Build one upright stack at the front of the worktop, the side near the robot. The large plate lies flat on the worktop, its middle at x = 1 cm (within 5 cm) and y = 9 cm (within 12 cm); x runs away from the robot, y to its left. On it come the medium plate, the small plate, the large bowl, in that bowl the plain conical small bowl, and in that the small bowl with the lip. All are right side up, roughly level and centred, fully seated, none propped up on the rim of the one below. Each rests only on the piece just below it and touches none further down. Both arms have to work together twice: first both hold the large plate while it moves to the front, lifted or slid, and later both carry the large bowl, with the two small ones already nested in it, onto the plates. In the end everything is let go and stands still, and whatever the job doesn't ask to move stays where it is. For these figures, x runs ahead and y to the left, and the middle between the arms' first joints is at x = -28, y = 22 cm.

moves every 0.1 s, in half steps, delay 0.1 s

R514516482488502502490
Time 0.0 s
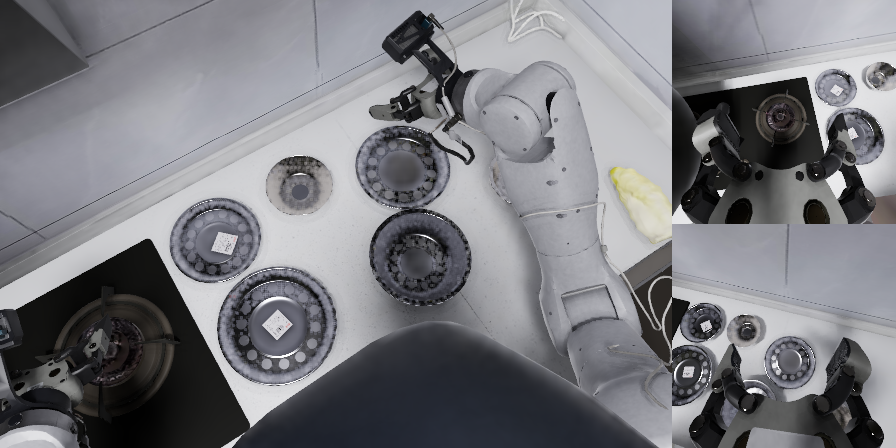C568 R521672378441558556569500573121e590683288 L411667279466558574592503540121e427678169

R529532464478504506491
R538538458473504506486e553500479
R539540456472504505490e565492480
R546542459473506501485
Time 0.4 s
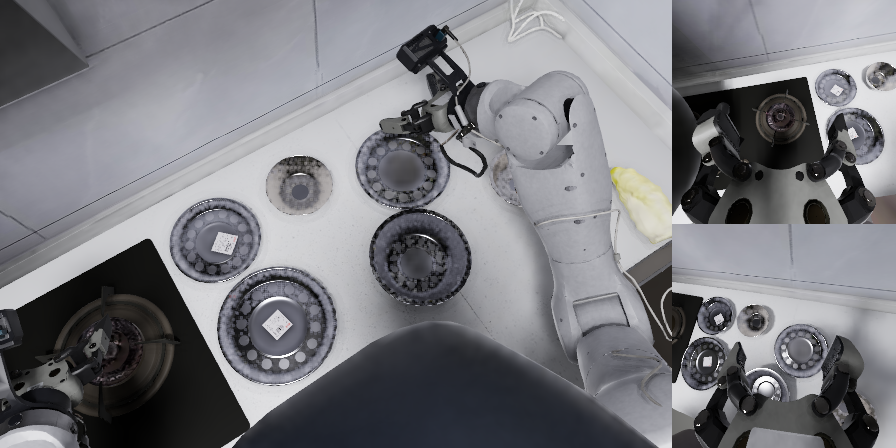C568 R527678370439565546570516570104e596684285 L411667279466558574592503540121e427678169

R542542457472506503490
R539540456472506505485e552494475
R536540457471506507490e561486474
R544542458472506503485
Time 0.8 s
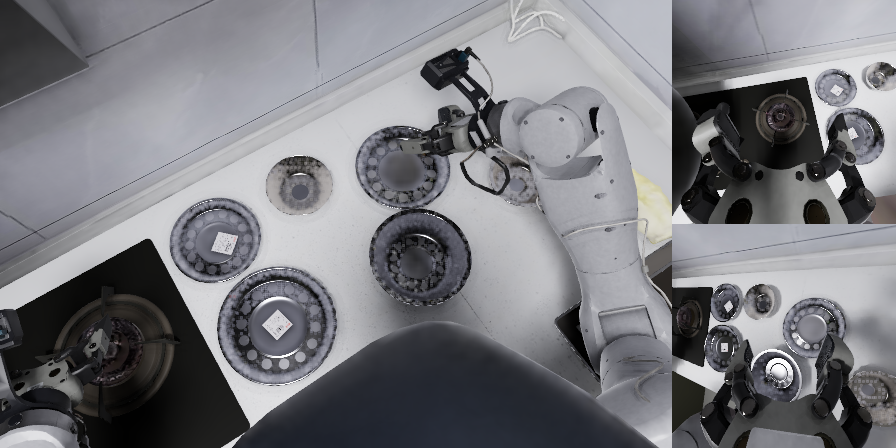C568 R534685362438570536571532563089e604683281 L411667279466558574592503540121e427678169

R542542457472506503490
R541540457472504505486e545488472
R537540455471504507490e551482472
R546544459471506503485
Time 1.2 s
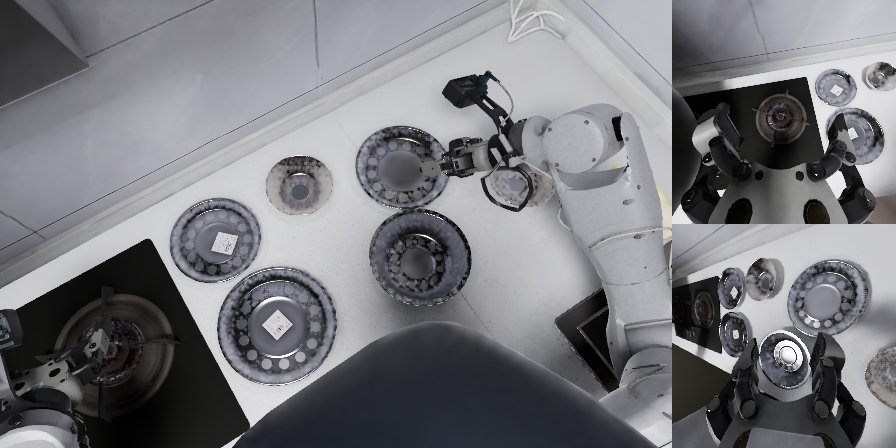C568 R541692353435572523571547553071e612682275 L411667279466558574592503540121e427678169

R542542457470506504490
R539540456470506504486e537486470
R539542456470506504490e541480470
R542544457471506503485
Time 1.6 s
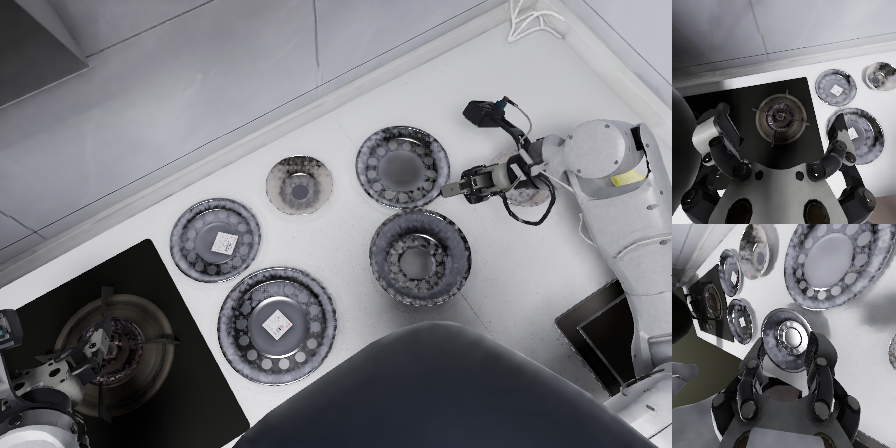C568 R549700344433573510570560539054e619680269 L411667279466558574592503540121e427678169

R542544457472506505490
R525526474483504504494e532476481
R524524475484504502490e532472486
R528526471482502501491
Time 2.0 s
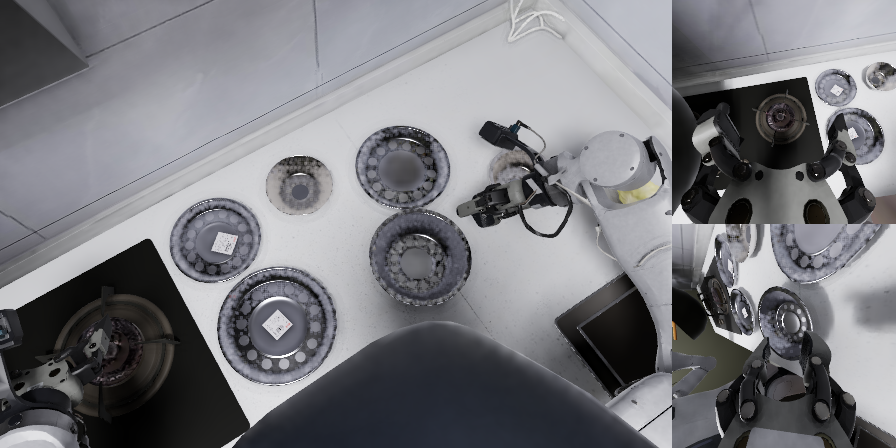C568 R555706337430571500569567526040e625677265 L411667279466558574592503540121e427678169

R527528473482502501494
R513514484490502502500e524476495
R510512487492502503491e529468497
R518518484490500498491
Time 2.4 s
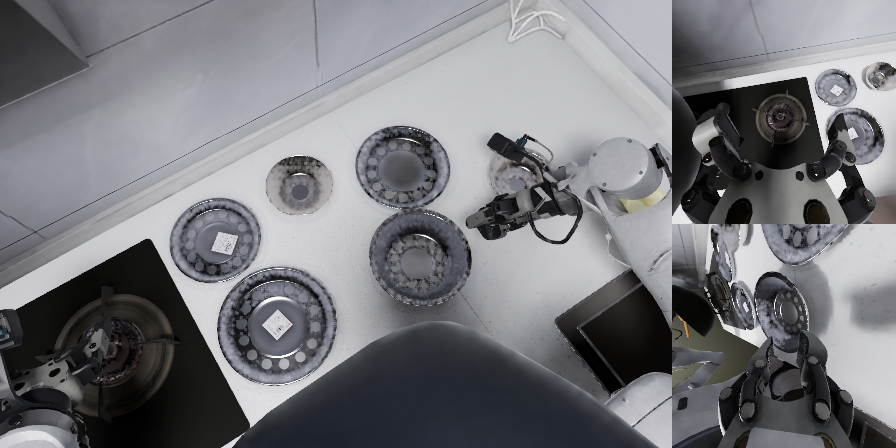C568 R558710333428569495568571518030e629673262 L411667279466558574592503540121e427678169

R515518485490502498494
R510512487491502500500
R509508489492500503500e525464502
R509508489493500501500e529456504
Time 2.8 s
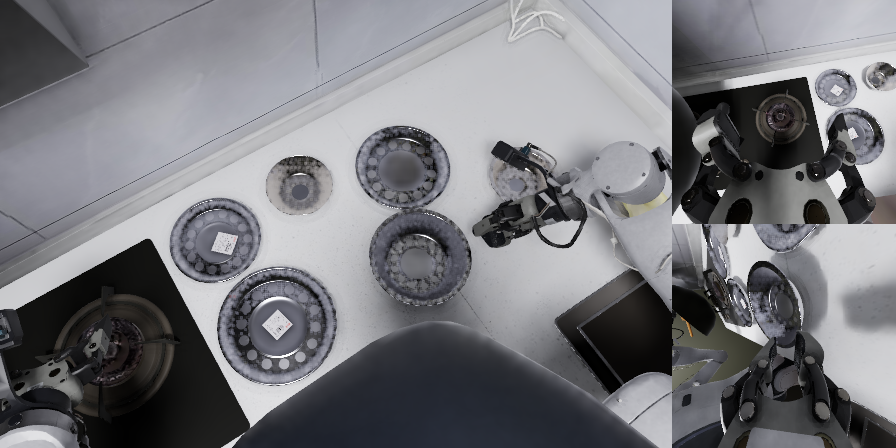C568 R560711330427567491566574513024e631670262 L411667279466558574592503540121e427678169

R516516487493500497500
R509512489
R505506493e513478501
R502502496e512478503
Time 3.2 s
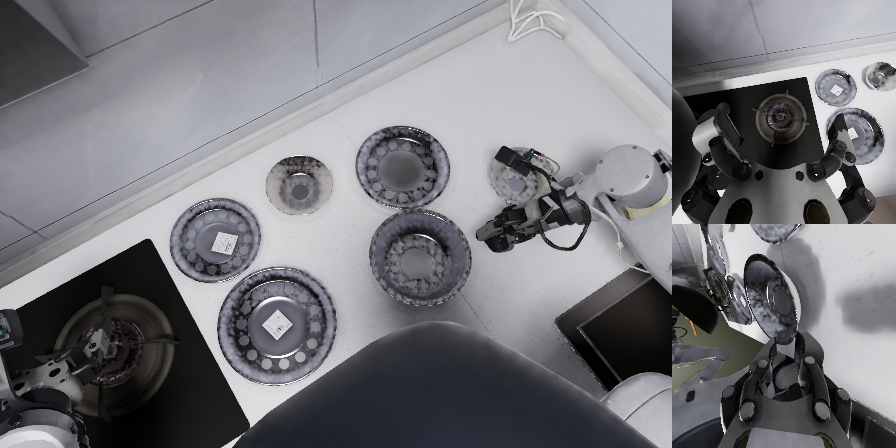C568 R562713329427567490567574510024e634665262 L411667279466558574592503540121e427678169

R503504497
hold
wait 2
R494520498
R490536493
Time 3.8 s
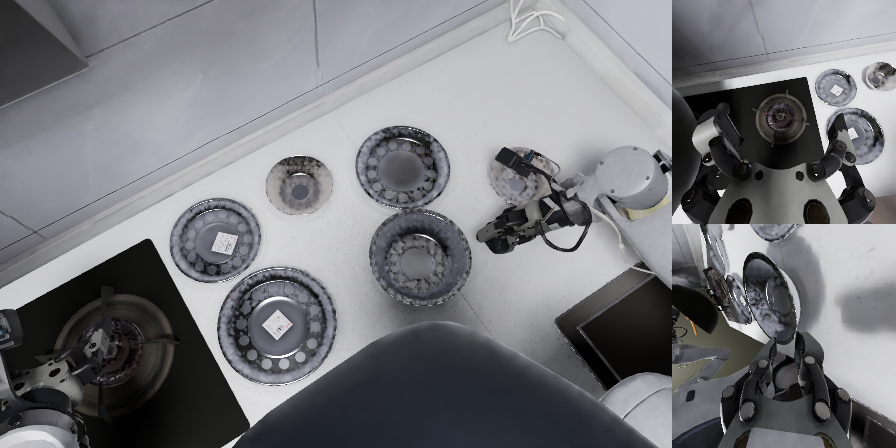C568 R562715328428568489567573511024e636663263 L411667279466558574592503540121e427678169

R490538493e504486511
R493522497e508478512
R495518496
R491518496
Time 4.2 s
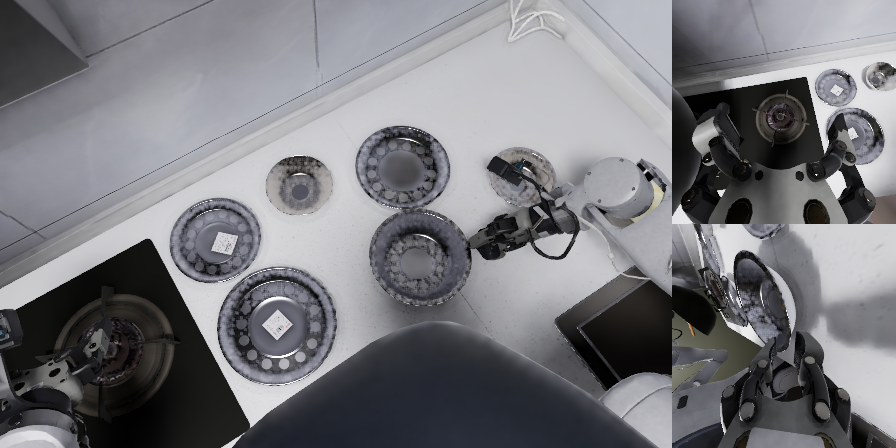C568 R560721327428568489567573511024e636661264 L411667279466558574592503540121e427678169

R487514499
R489512500e502490512
R489510500e502488512
R493512497
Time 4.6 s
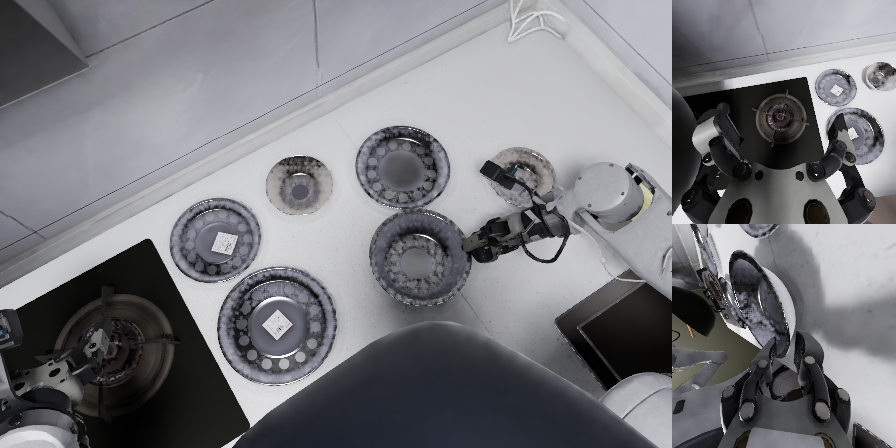C568 R558723327427568490567573511024e636661265 L411667279466558574592503540121e427678169

R490512498
R491508500
R497504503500500500476
R500500504500500500476
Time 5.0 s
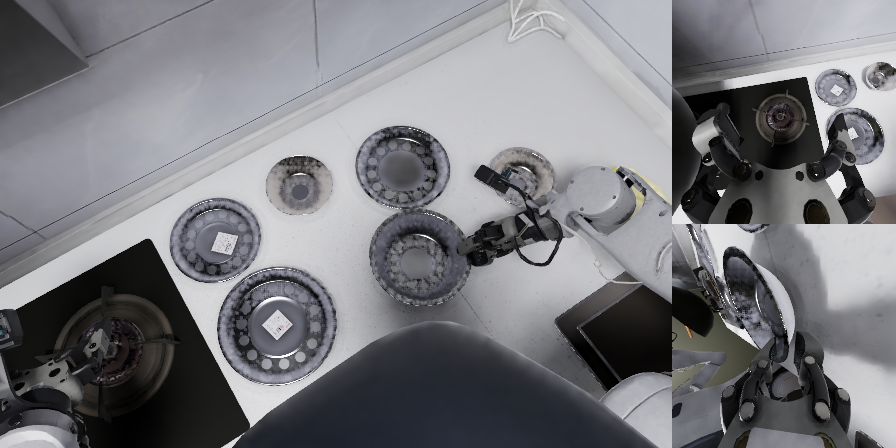C568 R556725326428568489567573510018e636661266 L411667279466558574592503540121e427678169

R501498503500500500488
R499498502500500500494
R499498502500500500494
R499498502500500500494
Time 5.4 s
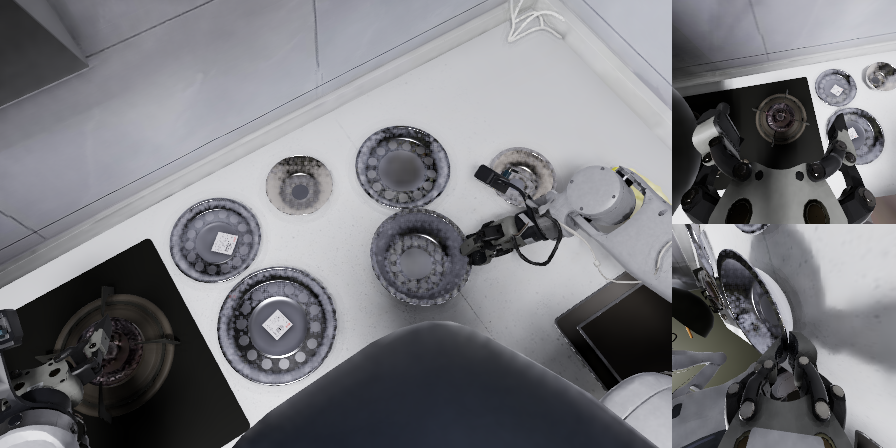C568 R556725327428568489567573510007e636661266 L411667279466558574592503540121e427678169

hold
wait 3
R503486499
R504470500
R513454501
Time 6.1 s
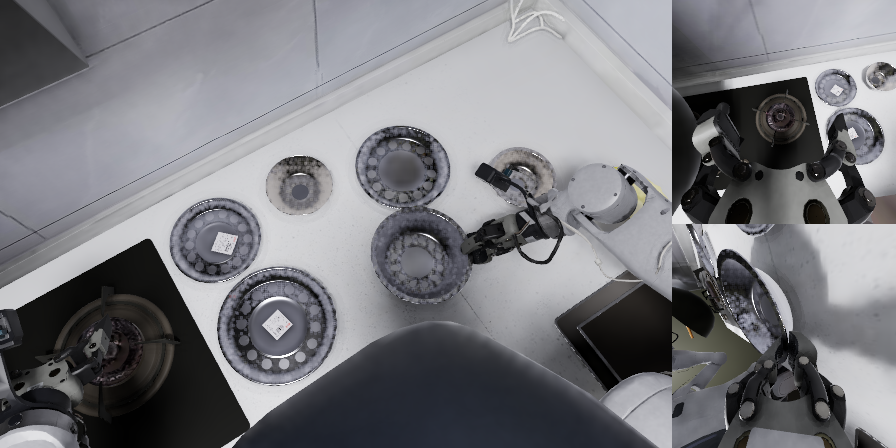C568 R556723327428568489568573510007e636660266 L411667279466558574592503540121e427678169

R523446501
R517466501
R504490500
hold
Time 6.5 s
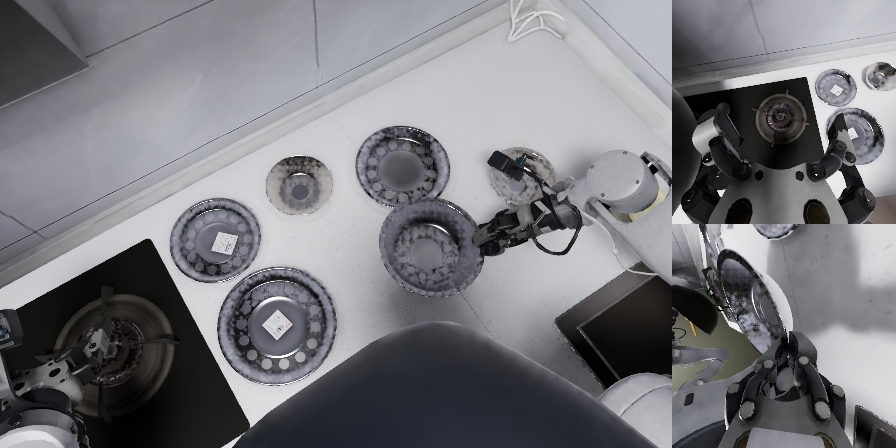C568 R559715328428568489567573510007e638658264 L411667279466558574592503540121e427678169

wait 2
R522506499499500497494
R543510501499500493494
R535510504501502494494
R524516504
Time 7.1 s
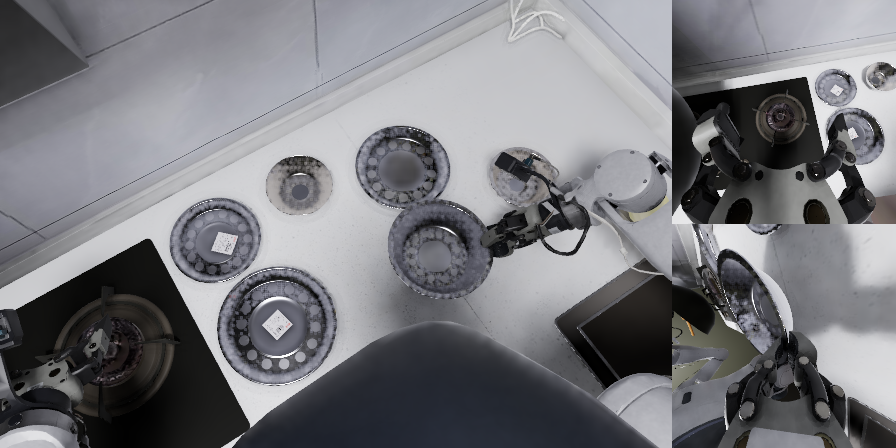C568 R564716327430570489569571510007e638657264 L411667279466558574592503540121e427678169

R521522502499500497494e508476508
R523526501e509472510
R520520500501500494494
R512518498
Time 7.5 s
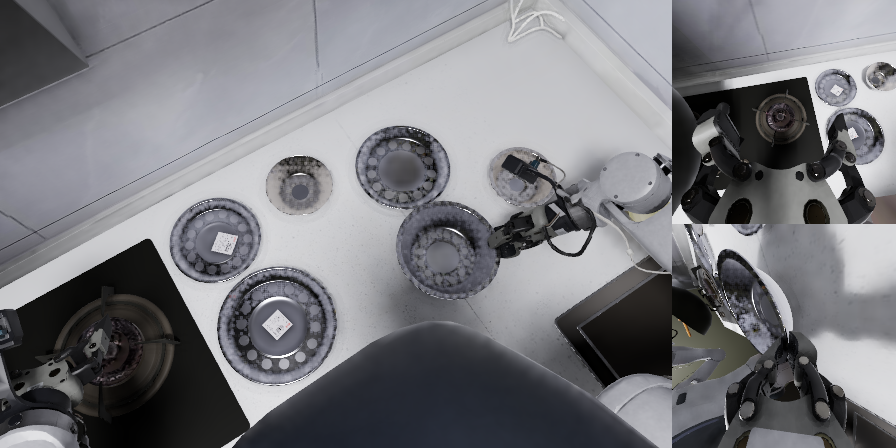C568 R568720328431571489571570510007e639654265 L411667279466558574592503540121e427678169

R504516500
R502516501e502488512
R503516503e501486513
R504516500
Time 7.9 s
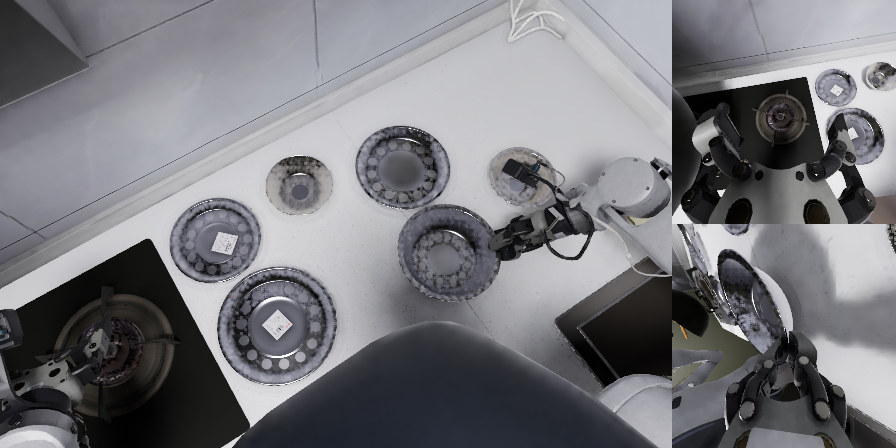C568 R569723328431572489571570510007e639653265 L411667279466558574592503540121e427678169

R504514500
R502506501
R500500504
R498498504
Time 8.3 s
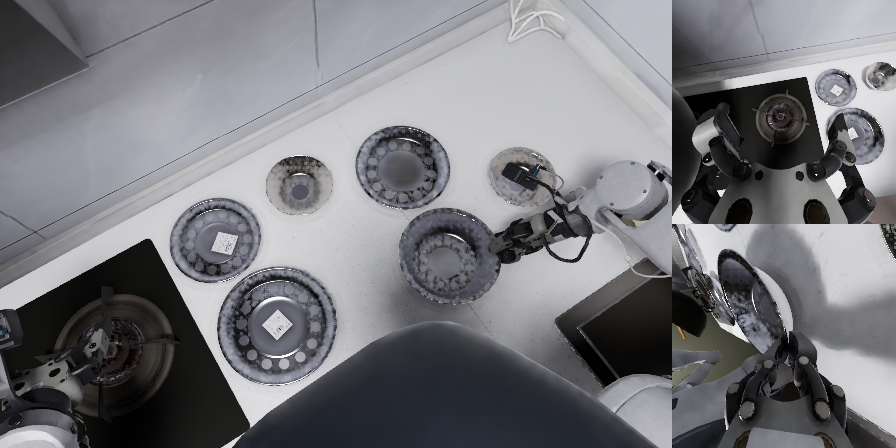C568 R569725328432572489571569510007e640652266 L411667279466558574592503540121e427678169

R498498504
R498498504
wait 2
R501498503500500500514
R502498501500500500512
R502500501500500500509
hold
R503502497
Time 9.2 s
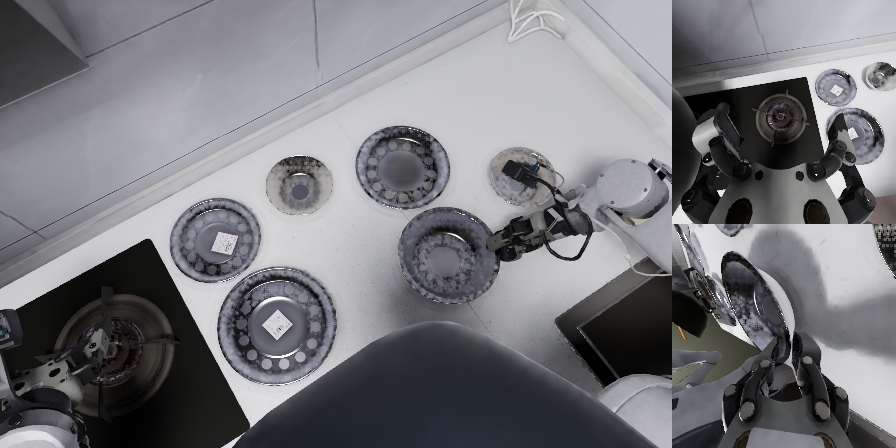C568 R569724328431572489571569510017e639652266 L411667279466558574592503540121e427678169

hold
hold
hold
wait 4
R508492501 L515502500495504487484
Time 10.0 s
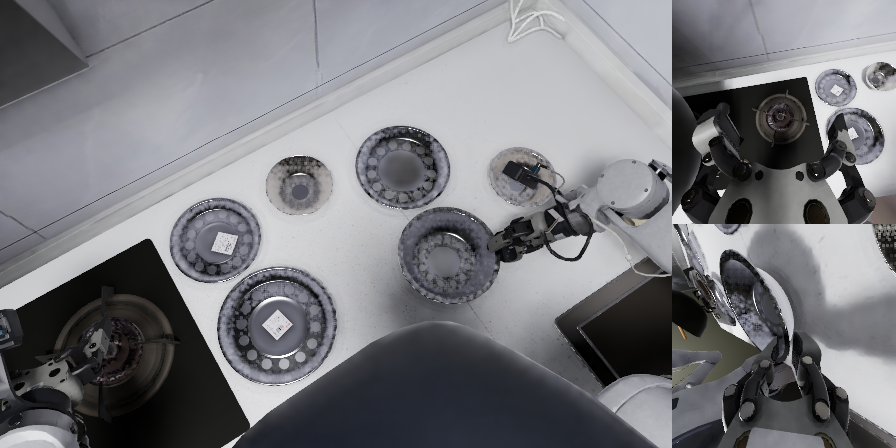C568 R569724328431572489571569510017e640652266 L411667279466558574592503540121e426678170

R516484503 L532502503489506476484
R524470506 L533498505489506471474e461468525
R530460506 L534500506489508471482e445446507
R497450501500498500506 L525506502486508477474
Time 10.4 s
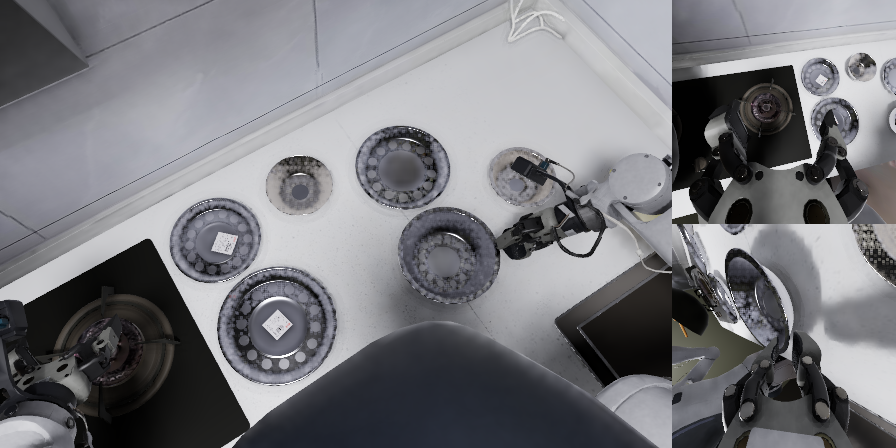C568 R573720328431572489571569510017e640652265 L418668279482569570593488536096e422675173

R465448491500496500506e506478507 L525506502488506477483
R463460490501494503500e505476509 L519504502492504483490e472464499
R457484488500492500500 L519508502490504483484e476470500
R441498485500492500500 L525516502487506475485
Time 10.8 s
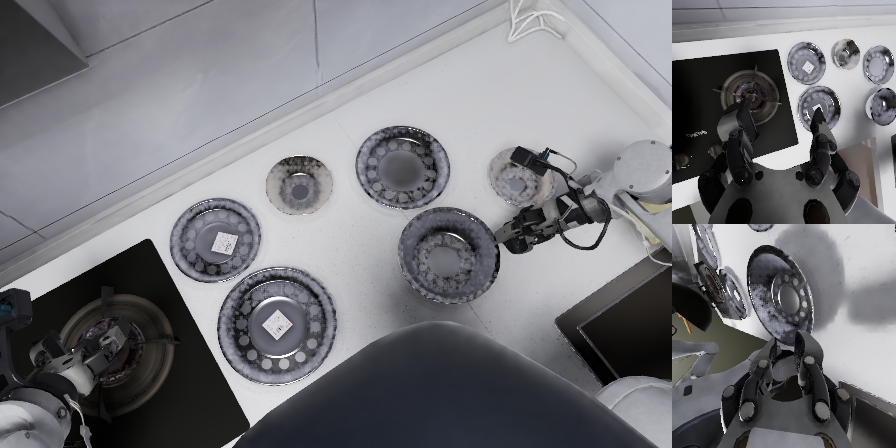C568 R569712327431572487571570512023e641649265 L424669280496576565592476533072e416668174

R426496479499488502500 L532522503486508472478
R425496481499488502500 L535524504487508470485e492488509
R427496482502488501500 L536532503487506470480
R428498480502490501500 L532538503486506472487
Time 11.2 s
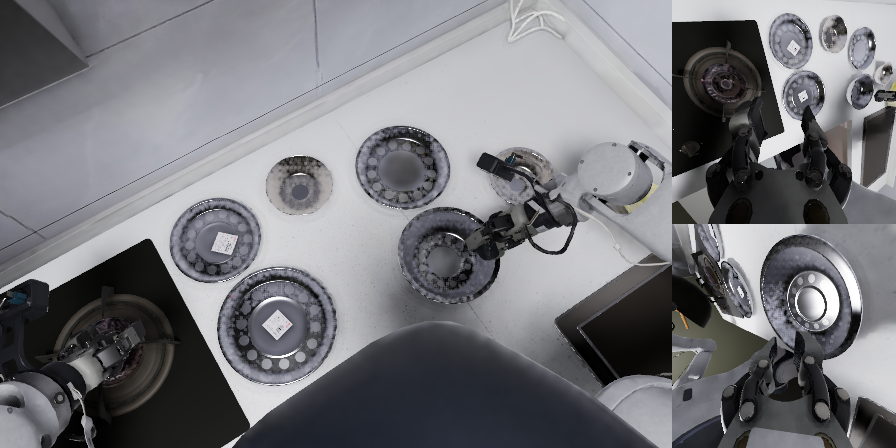C568 R555712324432571482569571516023e639644272 L431674280516581557587461531046e414666177

R428498480499490502500 L536546503486508472484e500500504
R430498481500488500500 L534554502488508473490e497496497
R432498481501488498500 L522558499487506479491
R433500478501488498500 L522560499489504480495
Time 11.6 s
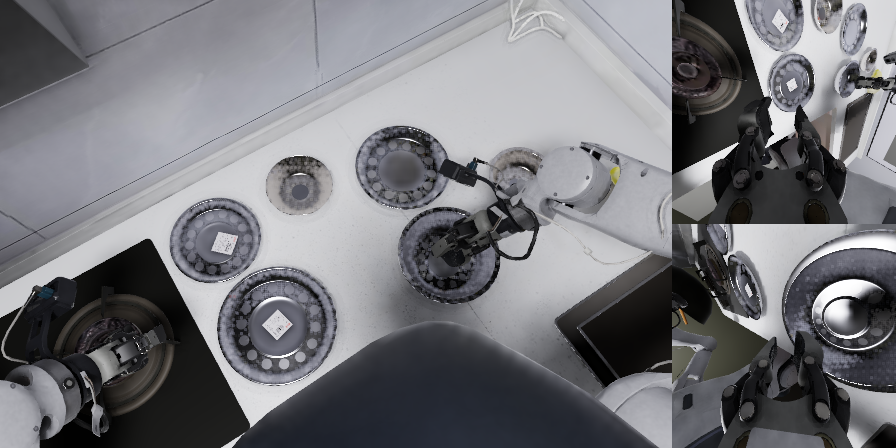C568 R538711320431569478566573520023e633632286 L438685281536580547579447530027e415667177

R437506475500486496500 L523562501491504481500
R436508472499486497500e425440568 L522564501492504483500e499498493
R432508475501488498500 L520562500491504485500e492490492
R434510476499488497500 L513564495490504487500
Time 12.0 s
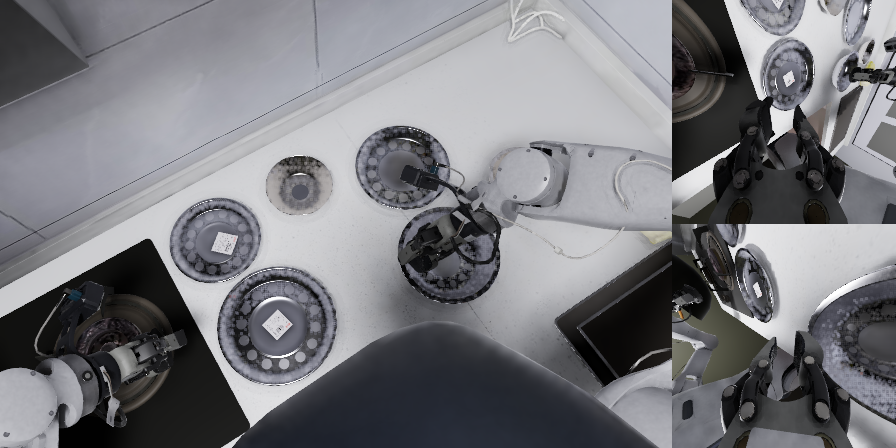C568 R526711317432569474564573524023e621620298 L443695281546578543573439531025e416669177

R432514475498488499500 L513560499493502486500
R433520480500490500500 L520562500493502486500e503504503
R442526479500490500500 L520558500493504486500e498498506
R451526481500492500500 L510550498493504491500
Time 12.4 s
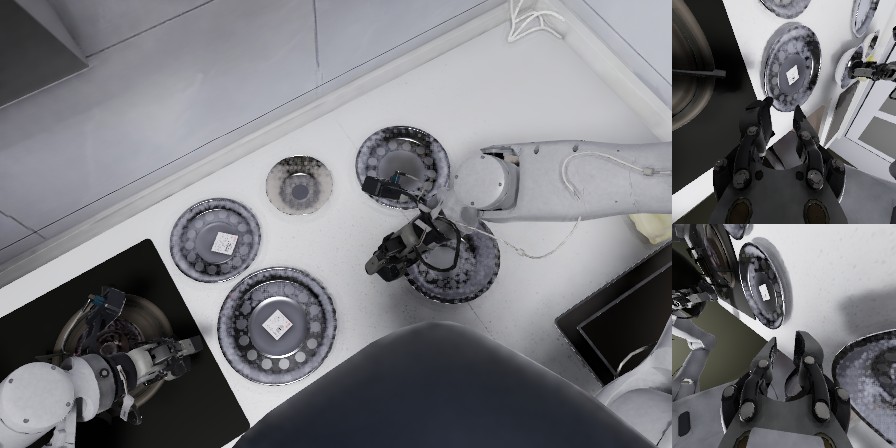C568 R513713313434568469562573529023e608617307 L446707281555575538568434532025e417670178

R461522485500494500500 L506538501494500493500
R477512492 L508520501
R481510494 L508518501498502495500
R480512496500498500500 L506520501498502495500e491490505
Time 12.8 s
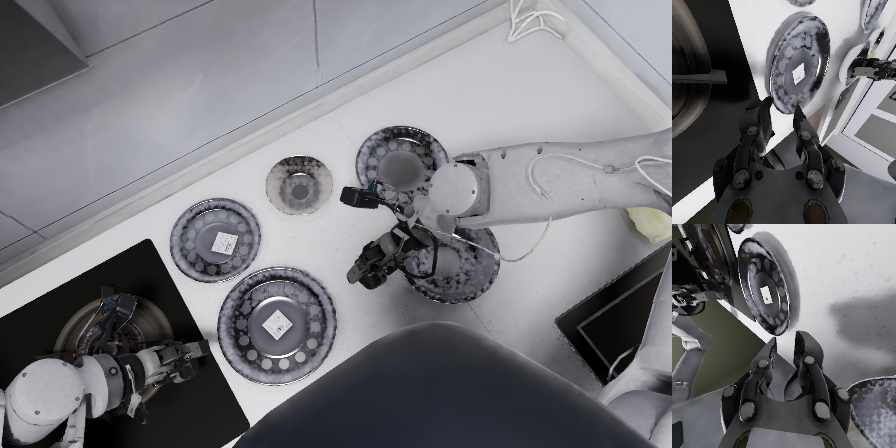C568 R506717311435568467561573531023e600619311 L447714281558573535565432533025e417670179

R479510493 L507520499e489486504
R483508495 L501516498498502499500
R485506495500498500500 L503512499
R486506496 L502510501500500496500
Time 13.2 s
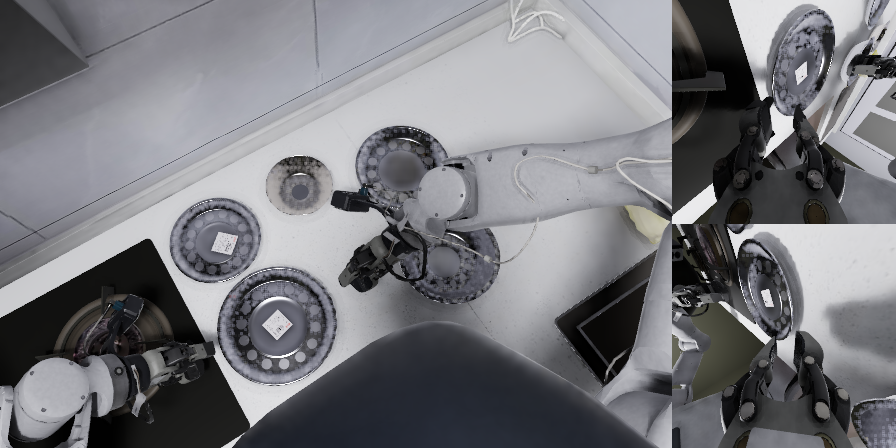C568 R502719309435568466560573532023e596620312 L448718281560572533564431534025e416669180

R486506496 L504510502
R486506496500498500500 L504512500497500497500e494492504
R488506497 L504510500e491490505
R494502498 L498506499
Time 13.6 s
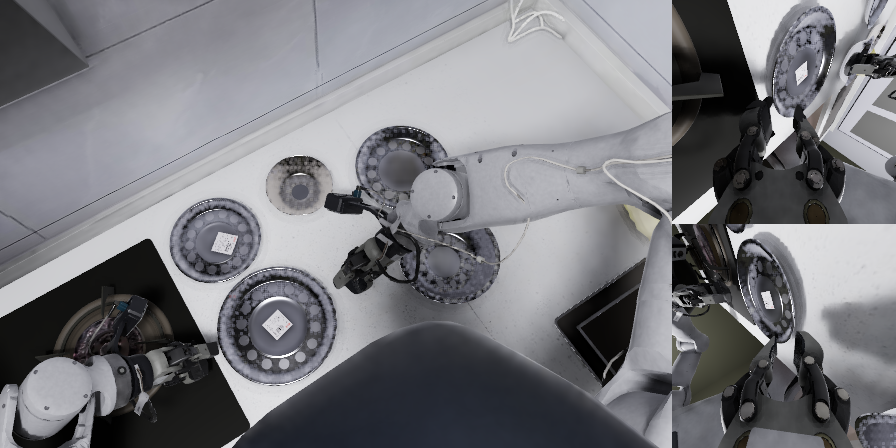C568 R500720309436568465560573533023e593620313 L449720281562571533562430534025e416669181

R496500498
hold
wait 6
R493520497 L506520507
R485536494 L512536512
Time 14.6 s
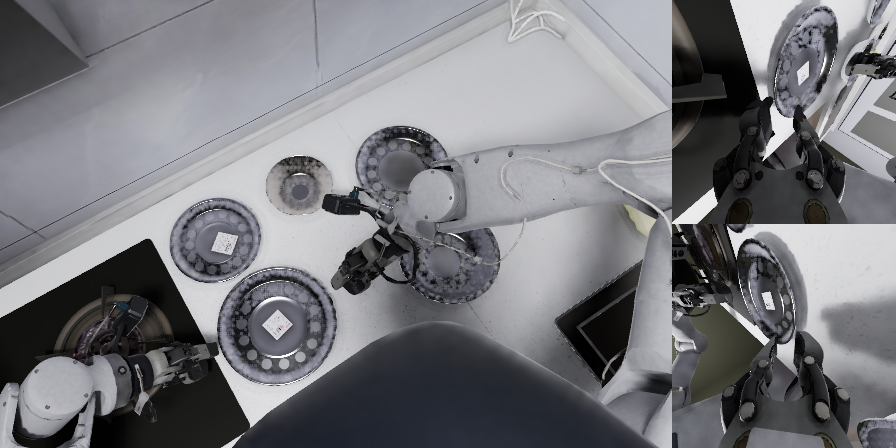C568 R499721309435568466560573533023e592621313 L449721281562571533563430534025e416669181

R486542487 L519538511
R492524492 L513522506
R492516492 L514518504
R488514493e467498505 L516524503
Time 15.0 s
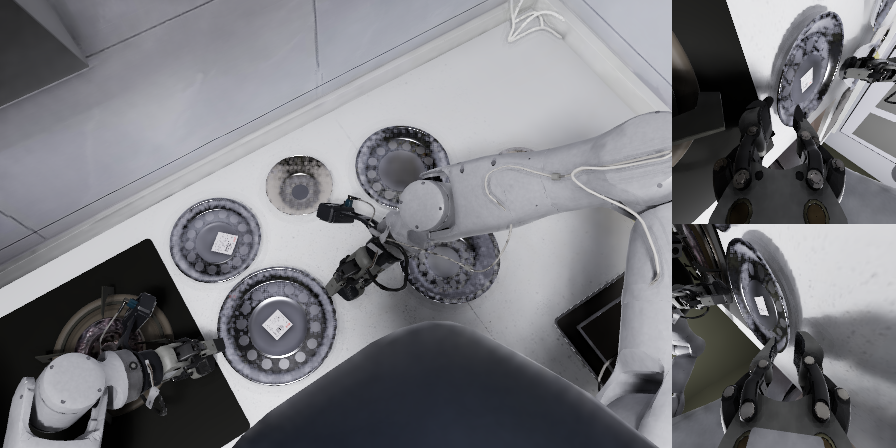C568 R497727308436568465560573533023e588624314 L451725284562571534563429533025e418671183

R487516490e463496506 L520528500
R492514492 L518530493
R493510497 L518532488494502498500
R493512495 L519536486492502499500
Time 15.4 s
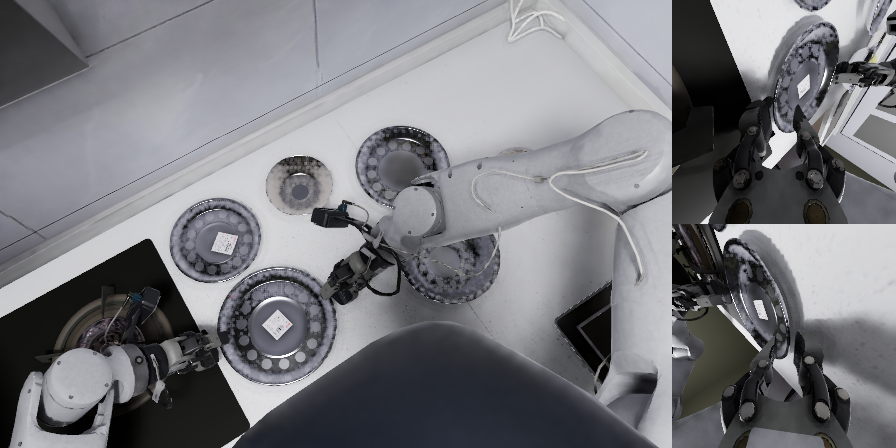C568 R495729306436568465560573533023e583624315 L452725287562570536563429531025e419671185

R492510494 L520538485490500498500
R500500500 L500500500500500500500
R500500500 L500500500
L497502492
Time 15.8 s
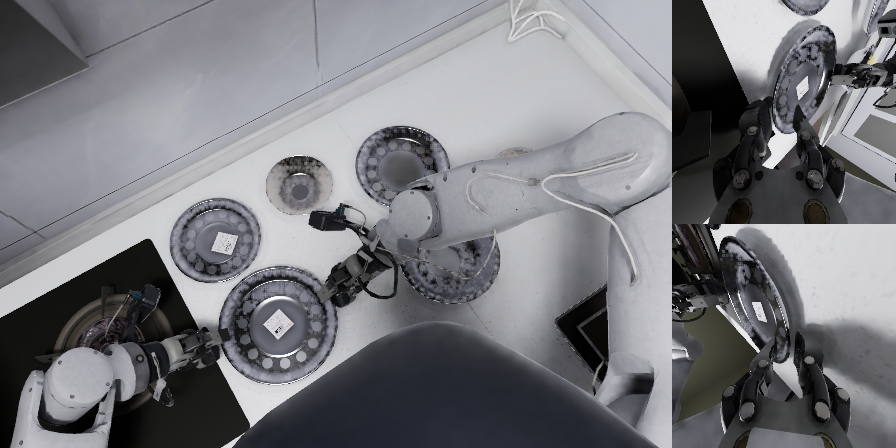C568 R494730306436568465560573533023e581625315 L452725288561570537563428530025e419672185

L499500493
hold
hold
hold
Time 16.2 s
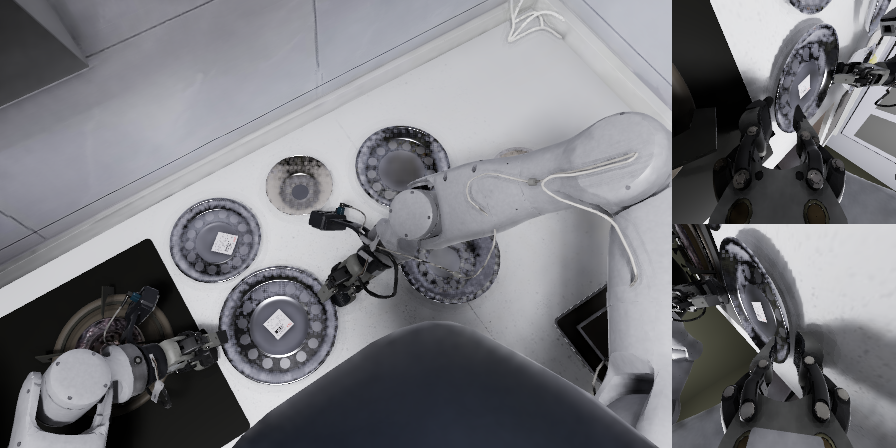C568 R494731306436568465560573533023e581625315 L452725287562570536563429531025e418671185

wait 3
R500500500500500500485 L500504496492500508486
R500502500500500500485 L500506491486500513486
R500502500500500500492 L501504492490500513491
R498502499500500500507e482490501 L502504494493500512508
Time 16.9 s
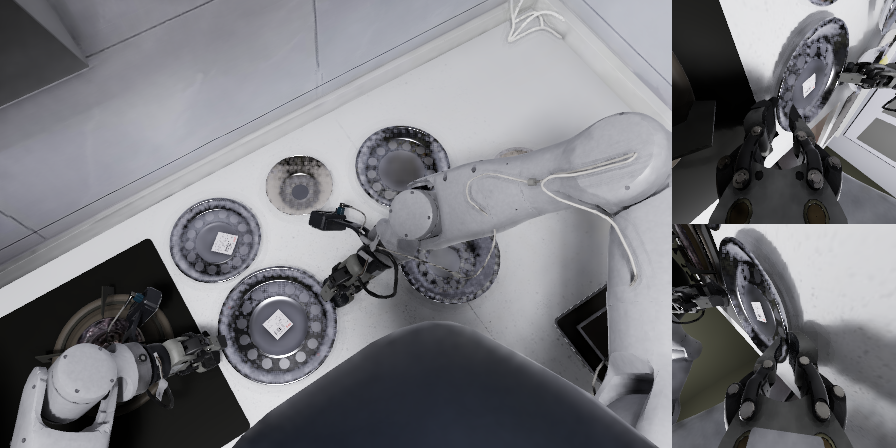C568 R494731306436568465560573533008e581625315 L452726285558575532566434536012e418671186

R498500499500500500507e480486500 L502508494491502511510
R501502503 L504508495491502511507
L504504500494500508500
R501500503500500500509 L510504502
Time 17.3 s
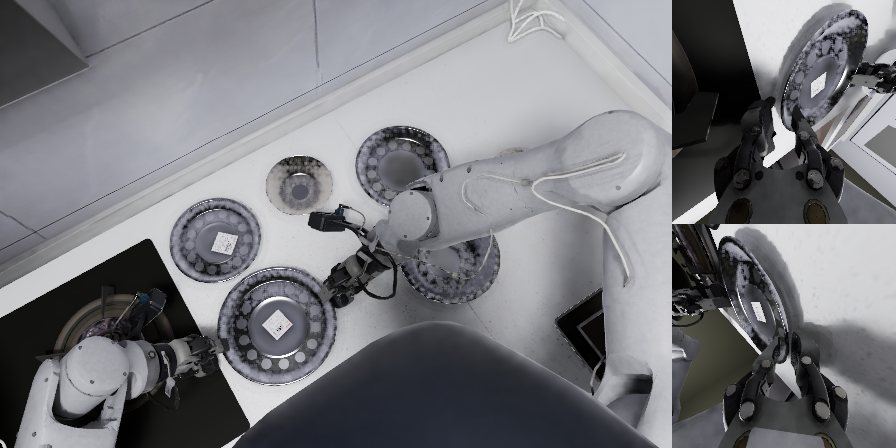C568 R493731306436568465560573533014e579624315 L452728284551581527571442540021e417670187

R502502501500500500509 L511506505
R502502501500500500505e483488499 L511508505
Re478486499 L512512503
L511514500
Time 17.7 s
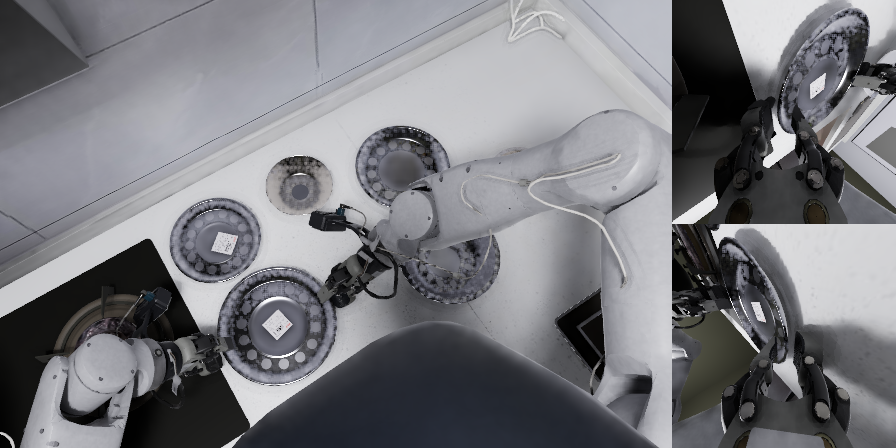C568 R494731306436568465560573532022e578623315 L453728285551582527572443540021e418670188

L512516498e499498508
R500500500 L500500500500500500500
L500500500
hold
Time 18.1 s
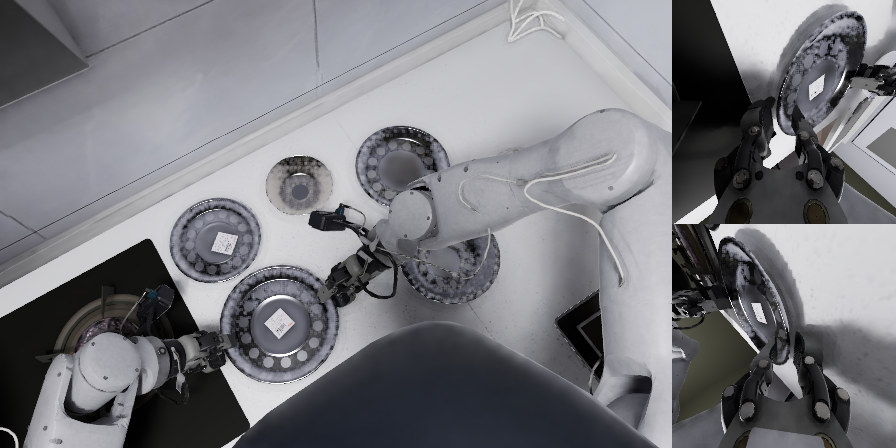C568 R494731306436568465560573533022e577622315 L454728286551582528572442539021e417669188

hold
hold
hold
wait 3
R498500499500500500477
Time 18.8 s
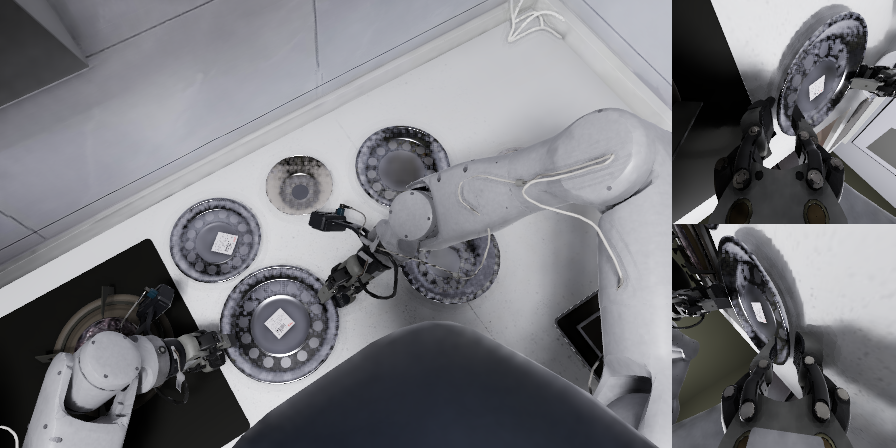C568 R494731306436568465560573533022e576622315 L454728286550582528572442539021e417669189

R497500501500500500477
R498500499500498500489
R498498499500498500495
R498500499500500500495
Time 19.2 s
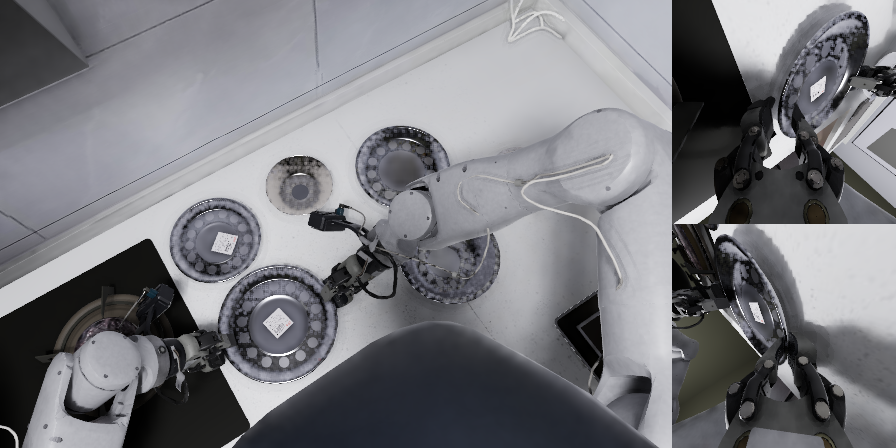C568 R494731306436568465560573533005e576622315 L454729286550582528572443539021e417669189

R500500500500500500495
R498492499 L503500499
R498486499
R498482499 L503498499
R499488502
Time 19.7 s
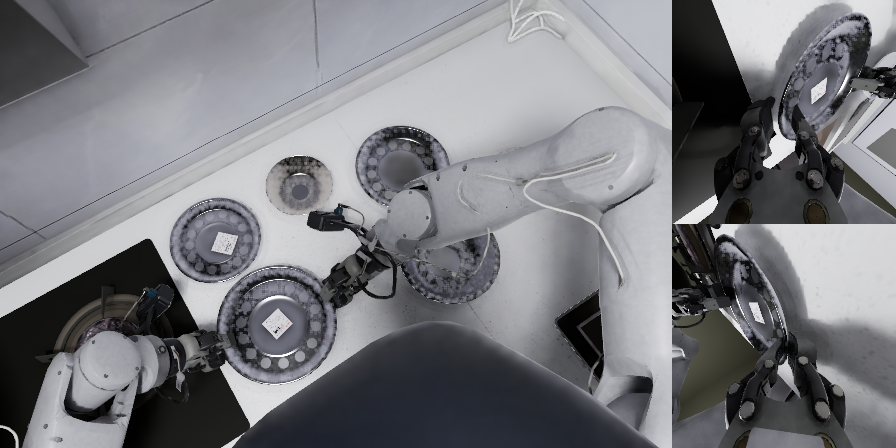C568 R493730305436568465560573533005e576621315 L454729286550582528572443540021e417669189

R499490502 L504498500
R499488502 L504496502
R500486500e494482498 L504496502
R500488500e493484497 L504496502
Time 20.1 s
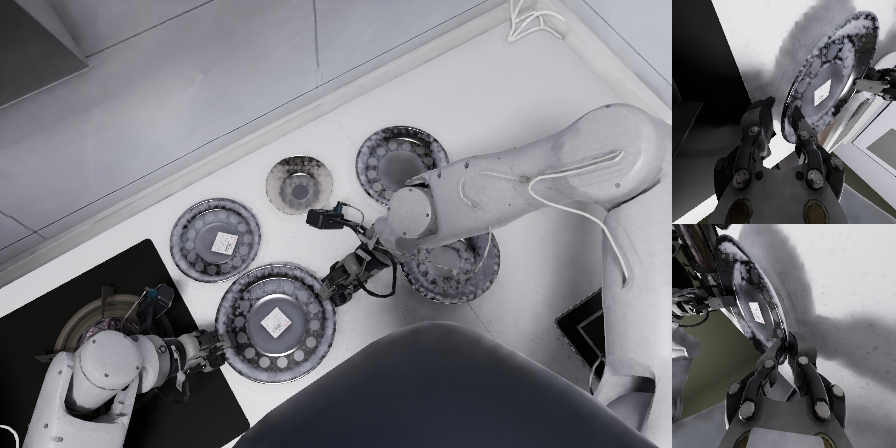C568 R493728305436568465560573533005e577619315 L454729286550582528572443540021e417669189

R500494500 L502496501
L502496501
hold
hold
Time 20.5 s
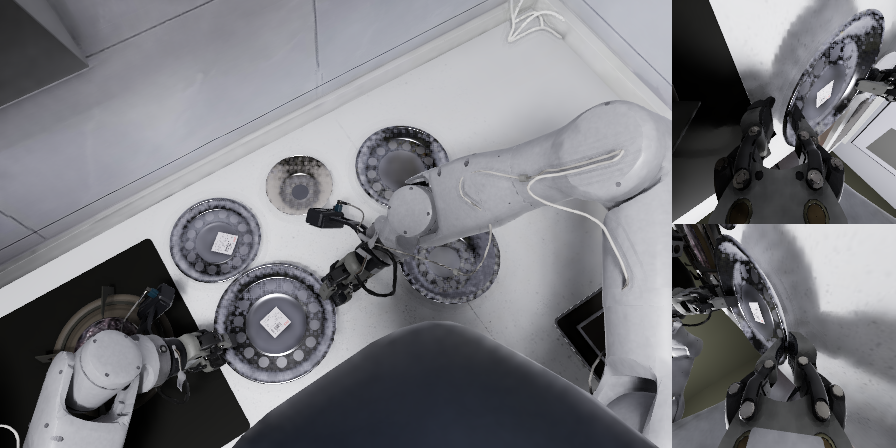C568 R493726305436568465560573533005e576618315 L455728286550582527572443540021e417669189

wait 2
L498494499
L499490497
L496494498502498501479
L496498500502498501479
L496502498500500500490
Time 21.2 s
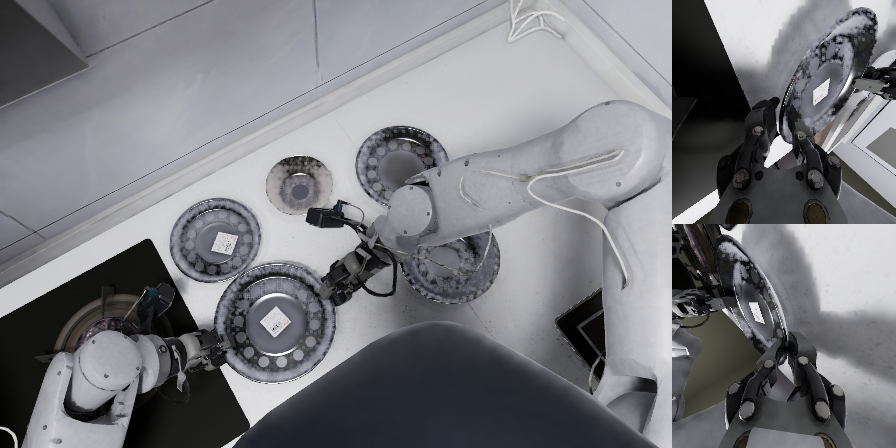C568 R493726305436568465560573533005e576618315 L455727286550582528572442539004e417669189

hold
hold
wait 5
R512484503 L511484500
R524466504 L523466503
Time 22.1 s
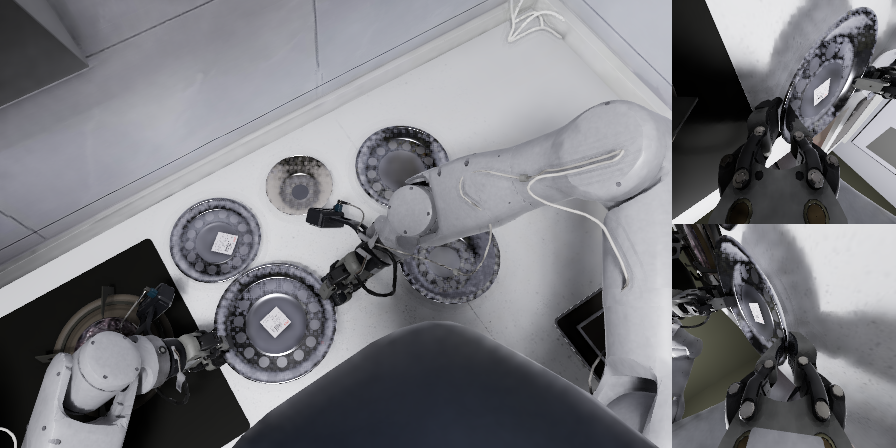C568 R494726305436568465560573533005e578616314 L456726286550582528571442540004e417669188

R537470485500502500495 L534470486
R542484464500504500495 L538484468502504501497
R545496447498506499495 L540498454500506500497
R543500447 L538502453500506500497
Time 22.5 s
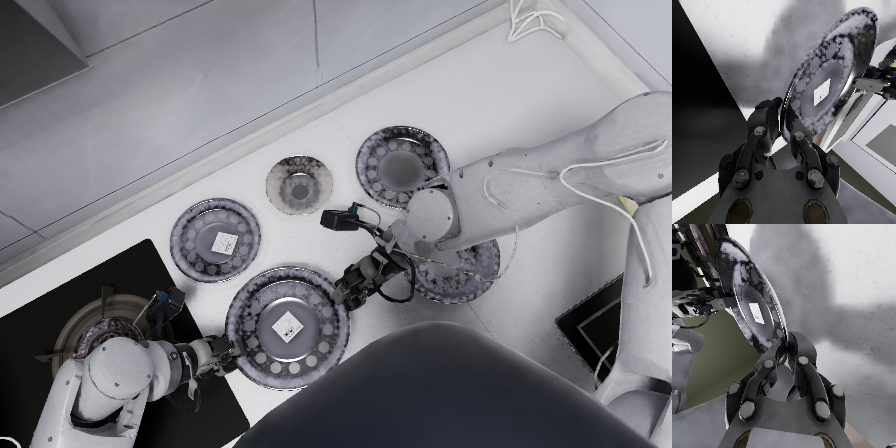C568 R500722301435568466560573532005e583612313 L462722282551582527572442538004e416669185

R542502444498504499495 L539504451
R543504442498506499495e548504490 L539504451500506500497
R538508447e544510493 L534510456
R532512457497504501495 L529514464
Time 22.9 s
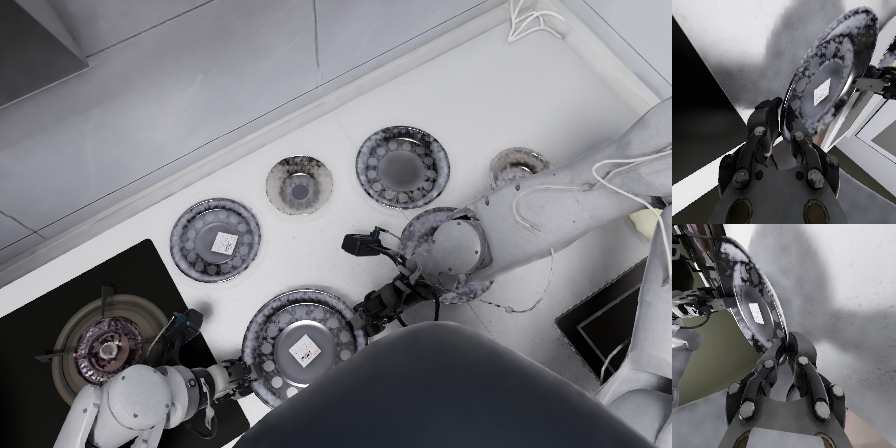C568 R508722291434569468562573530005e591612312 L469723273552582526574442536004e416669179

R523512466 L521512472500502500497
R515518476 L512518481
R508522486 L506524492
R506524492 L502524494
